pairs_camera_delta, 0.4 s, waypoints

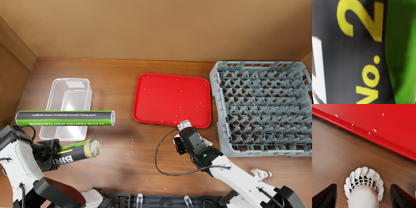R 120 155 831, -20 -15 97, 94 -30 15, 56. L -402 218 725, 6 41 91, -16 -90 41, 68. Camera 891, 1 -41 -91

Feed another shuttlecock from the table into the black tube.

R: position x=+0 y=+0 z=+0 rotation rx=+0.0 ry=-0.1 rz=-0.2 grip=-33 | L: position x=+0 y=+0 z=+0 grip=-41
